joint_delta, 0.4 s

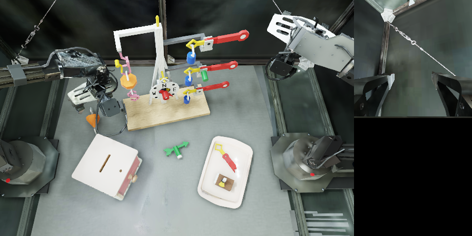R joints -43 -25 24 125 -81 82, 308 -384 330, 72 -41 -55, 49 87 0, 62. L joints 35 7 20 5 85 82, 179 251 97, -14 35 -93, 62 -69 -36, 62. Camera -196 -27 821, 42 -2 -91, -2 -100 1

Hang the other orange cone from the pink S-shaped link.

R500500500500500500501 L625602450363549796501
